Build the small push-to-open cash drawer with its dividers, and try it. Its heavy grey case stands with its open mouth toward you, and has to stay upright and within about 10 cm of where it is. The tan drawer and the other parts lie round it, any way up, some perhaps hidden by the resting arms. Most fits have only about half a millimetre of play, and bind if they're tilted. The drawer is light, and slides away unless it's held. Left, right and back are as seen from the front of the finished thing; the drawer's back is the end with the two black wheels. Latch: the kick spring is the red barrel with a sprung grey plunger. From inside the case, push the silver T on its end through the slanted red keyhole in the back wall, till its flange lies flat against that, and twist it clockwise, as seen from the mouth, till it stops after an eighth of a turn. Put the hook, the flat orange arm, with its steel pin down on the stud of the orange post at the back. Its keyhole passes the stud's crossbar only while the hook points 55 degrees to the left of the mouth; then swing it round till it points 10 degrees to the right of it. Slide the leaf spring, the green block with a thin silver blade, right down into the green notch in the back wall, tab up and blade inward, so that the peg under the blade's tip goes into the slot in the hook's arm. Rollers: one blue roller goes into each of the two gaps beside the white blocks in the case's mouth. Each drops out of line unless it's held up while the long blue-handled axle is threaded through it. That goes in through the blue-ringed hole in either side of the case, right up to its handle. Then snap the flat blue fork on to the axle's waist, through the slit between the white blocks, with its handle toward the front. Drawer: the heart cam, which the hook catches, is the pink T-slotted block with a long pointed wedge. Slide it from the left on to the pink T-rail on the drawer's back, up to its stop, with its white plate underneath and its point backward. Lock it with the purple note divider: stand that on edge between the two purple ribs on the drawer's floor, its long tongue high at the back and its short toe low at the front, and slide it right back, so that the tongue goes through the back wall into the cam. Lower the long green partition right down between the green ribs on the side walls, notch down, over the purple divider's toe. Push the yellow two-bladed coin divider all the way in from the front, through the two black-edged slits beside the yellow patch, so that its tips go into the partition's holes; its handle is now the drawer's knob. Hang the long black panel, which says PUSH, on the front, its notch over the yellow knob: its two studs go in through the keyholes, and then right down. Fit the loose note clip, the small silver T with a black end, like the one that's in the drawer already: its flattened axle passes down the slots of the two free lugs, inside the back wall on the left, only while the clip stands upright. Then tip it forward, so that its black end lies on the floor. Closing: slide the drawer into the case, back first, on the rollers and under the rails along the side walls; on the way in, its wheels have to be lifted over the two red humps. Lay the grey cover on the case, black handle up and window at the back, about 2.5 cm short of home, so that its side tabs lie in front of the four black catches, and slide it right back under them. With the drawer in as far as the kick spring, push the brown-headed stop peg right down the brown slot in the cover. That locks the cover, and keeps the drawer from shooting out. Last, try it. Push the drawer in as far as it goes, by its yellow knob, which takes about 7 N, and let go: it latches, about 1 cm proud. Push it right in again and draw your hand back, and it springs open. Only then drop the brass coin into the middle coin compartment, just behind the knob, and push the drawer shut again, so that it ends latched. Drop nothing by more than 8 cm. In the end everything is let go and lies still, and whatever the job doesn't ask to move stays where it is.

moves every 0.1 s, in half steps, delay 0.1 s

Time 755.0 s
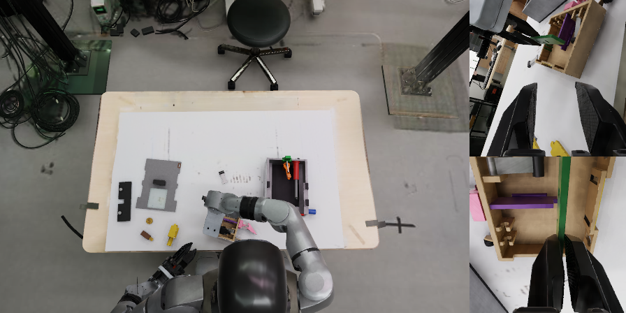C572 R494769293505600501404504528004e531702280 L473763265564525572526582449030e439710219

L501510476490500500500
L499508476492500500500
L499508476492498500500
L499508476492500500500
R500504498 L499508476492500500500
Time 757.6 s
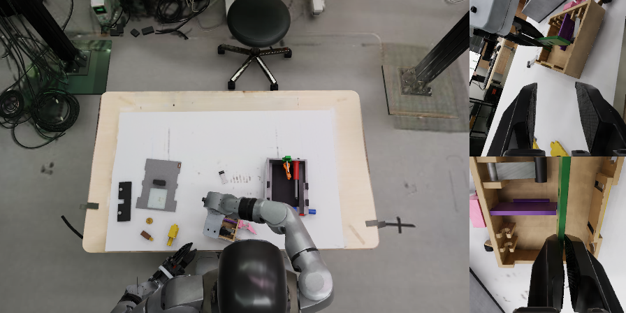C572 R494770292506600500404506528004e530703279 L473763265564525572525582449030e439710219

L501508474490500500500
L501508476490500500500
L499508476492500500500
L497508478492498500500
L497510476492500500500
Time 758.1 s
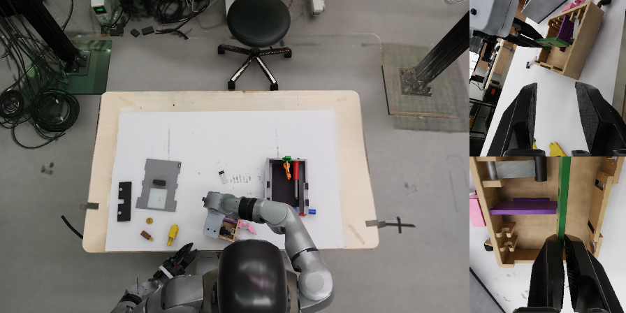C572 R494770292506600500404506528004e530703279 L474763265565525572525582448030e439710219

L497510476492500500500
L499510476492500500500
L501508474490500498500
L501508476490500498500
L501508476492500498500
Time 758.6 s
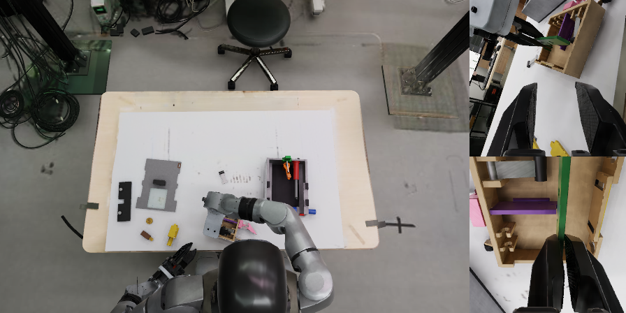C572 R494770292506600500404506528004e530703279 L473763265564525572525582448030e439710219

L501508476492500500500
L499510476492500500500
L501510476492500500500
L499510474490500500500
L501510474490500500500
L501510476490500500500
L499508476492498498500
L499508476492498498500
L499508476492498500500
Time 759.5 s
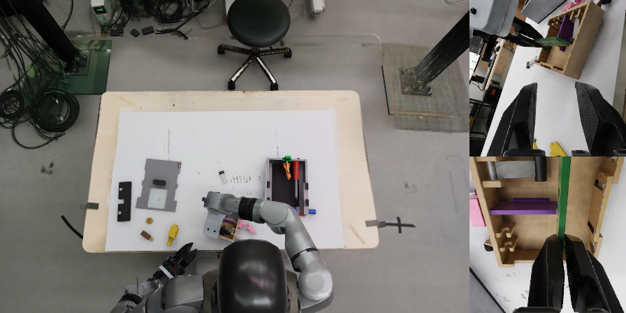C572 R494770292506600500404506528004e530703279 L474763265565525572525582448030e439710219

L501510476490500500500
L501510476490500500500
L499510476492498498500
L499508476492498498500
L499508476492500500500
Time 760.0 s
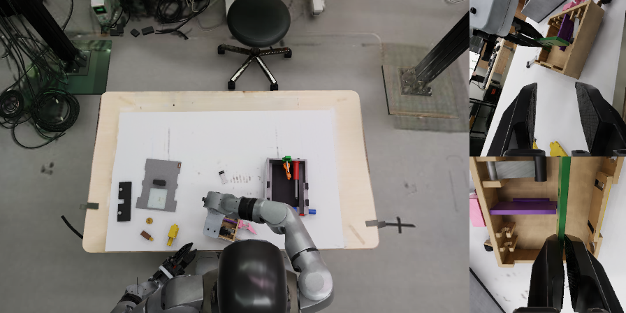C572 R494770292506600500404506528004e530703279 L473763265564525572526582449030e439710219

L501508474490500500500
L501508474490500500500
L499510476490500500500
L499508478492500500500
L497508478492500500500
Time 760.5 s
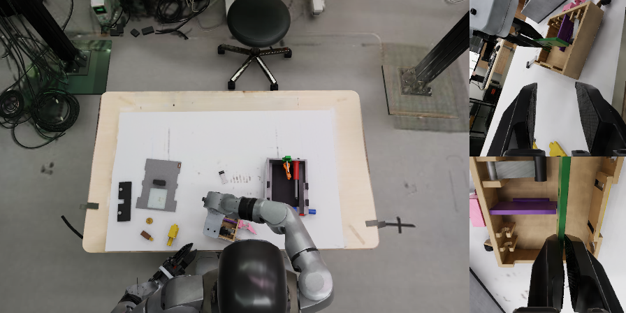C572 R494770292506600500404506528004e530703279 L474763265565526572525582448030e439710218

L497508476492500500500
L499510476492498498500
L499510476492498498500
L499510476492500500500
L501508474490502500500
L501508476490500500500
L501508476492500498500
